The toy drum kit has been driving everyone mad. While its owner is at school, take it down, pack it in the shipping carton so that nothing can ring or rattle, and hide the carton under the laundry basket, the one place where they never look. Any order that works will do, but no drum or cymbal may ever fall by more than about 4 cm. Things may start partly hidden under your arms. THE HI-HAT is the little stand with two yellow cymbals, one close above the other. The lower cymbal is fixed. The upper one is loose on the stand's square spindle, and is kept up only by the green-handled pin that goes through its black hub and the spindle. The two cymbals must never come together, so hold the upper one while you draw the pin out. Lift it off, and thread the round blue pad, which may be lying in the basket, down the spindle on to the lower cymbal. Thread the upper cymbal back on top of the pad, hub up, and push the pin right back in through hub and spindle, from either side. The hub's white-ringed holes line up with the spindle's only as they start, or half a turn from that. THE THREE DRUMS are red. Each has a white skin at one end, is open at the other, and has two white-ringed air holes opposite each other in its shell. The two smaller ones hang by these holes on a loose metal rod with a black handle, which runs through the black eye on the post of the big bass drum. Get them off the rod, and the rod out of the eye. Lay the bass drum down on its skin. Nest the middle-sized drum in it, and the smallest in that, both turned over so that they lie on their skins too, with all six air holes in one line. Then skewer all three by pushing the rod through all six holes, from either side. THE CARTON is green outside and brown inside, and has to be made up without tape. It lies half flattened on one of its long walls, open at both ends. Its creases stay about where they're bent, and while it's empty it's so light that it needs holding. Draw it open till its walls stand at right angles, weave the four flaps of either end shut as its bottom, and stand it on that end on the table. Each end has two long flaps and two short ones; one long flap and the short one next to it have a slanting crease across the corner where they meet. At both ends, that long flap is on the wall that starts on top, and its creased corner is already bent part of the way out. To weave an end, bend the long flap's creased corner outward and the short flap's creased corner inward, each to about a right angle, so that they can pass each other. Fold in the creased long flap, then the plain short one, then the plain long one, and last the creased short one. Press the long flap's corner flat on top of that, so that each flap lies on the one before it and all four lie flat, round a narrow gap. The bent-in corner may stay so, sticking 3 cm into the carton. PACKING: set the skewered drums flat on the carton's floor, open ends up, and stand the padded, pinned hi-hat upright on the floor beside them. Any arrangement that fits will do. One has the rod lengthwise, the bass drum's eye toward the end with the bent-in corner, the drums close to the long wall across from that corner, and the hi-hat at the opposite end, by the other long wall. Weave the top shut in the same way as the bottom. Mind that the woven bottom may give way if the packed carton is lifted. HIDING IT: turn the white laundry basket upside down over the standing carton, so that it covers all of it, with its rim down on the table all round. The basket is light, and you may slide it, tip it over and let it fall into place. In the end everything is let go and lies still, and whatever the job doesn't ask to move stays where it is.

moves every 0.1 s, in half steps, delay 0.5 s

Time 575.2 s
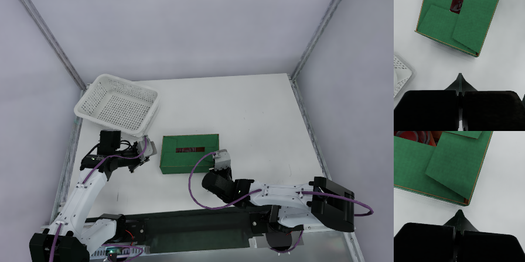C562 R522728325485557581598497520000 L455708329565566536538512408000

R478494546500488506500 L459468541516442503506
R476492548500488506500 L458466547526442502506
R472488548501488508500 L458468549528442502510
R468486546503488508500 L456470551530440502506
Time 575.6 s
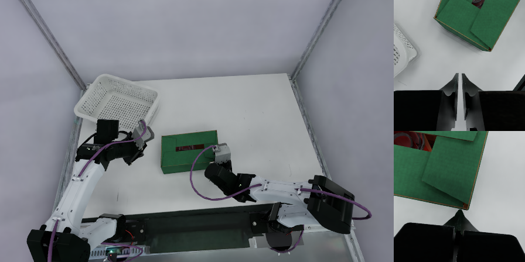C562 R523728331484558580598497521000 L449703333552575541558505419007

R467486536503488510500 L456468557530440502510
R468486528503488510500 L456466557532440502506
R471484506503490510500 L454462557532440500510
R477484488503490510500 L454460557534438501506
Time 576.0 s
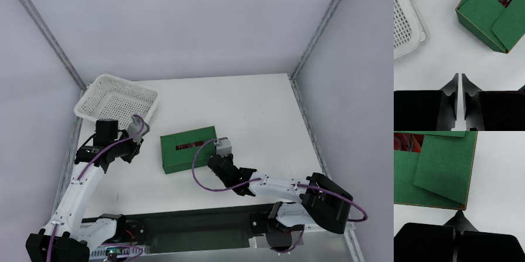C562 R525729337485559579598496521000 L444703336538576553576507436011

R482486473503490510500 L452458556536438501510
R489486459503492510500 L452458556536438503506
R497494462501494508500 L450460556534436503510
R504506470 L448462556534436503506
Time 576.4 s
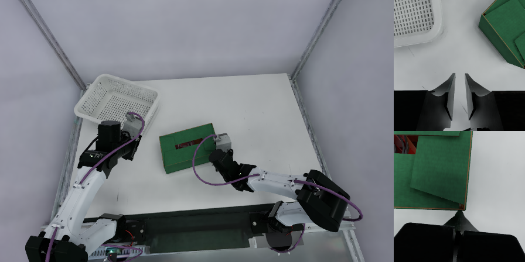C562 R525729340485560579597496522000 L440704341521573565590512458021

R505512482 L446466552532436502510
R505516486 L446466550532436502506
R501514488 L446462548532436502510
R501514490 L446462548534434503507
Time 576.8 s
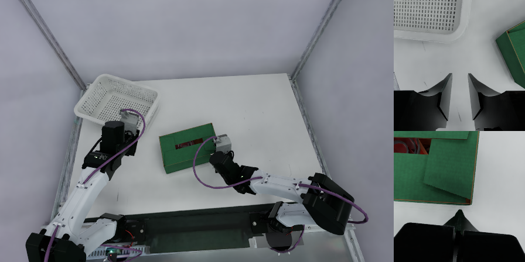C562 R523726337480557580597498525000 L435703346502566575597516483032

R501512490 L446456548536434503509
R501512490 L448446550538434503505
R501512490 L448438552540434503505
R501512490 L450432554542434501500
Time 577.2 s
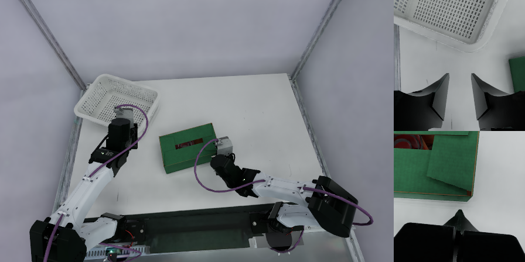C562 R524726336480556580597499525000 L430704352480560577598519510042

R501512490 L448432550542434503500
R499510490 L448436546540434503500
R496506494 L449440542538434505500
R494500496 L447446536536434505500
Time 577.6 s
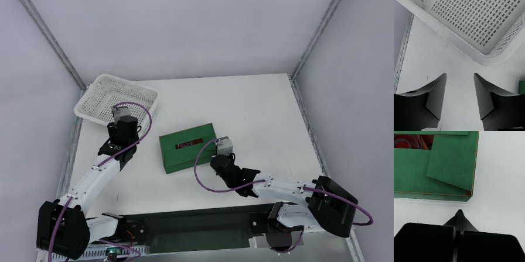C562 R524726336480556580597499525000 L424707356459556572591520536052

R494500498 L444450530532434506500
R492500497 L440454523529434508500
R494500498 L440458519527436510500
R492500497 L439464513525438510500
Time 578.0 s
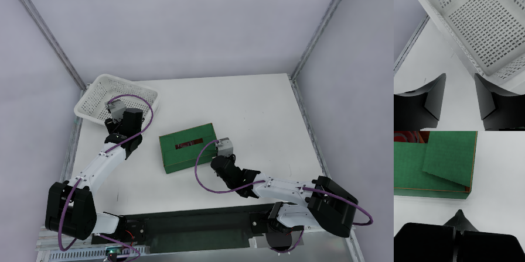C562 R525727335481557580597498525000 L420705363440548564578515561053

R492500497 L444464500519452511500
R492500497 L448470492513462511500
R494500498 L457474487511472513500
R494500498 L460474495511476513500
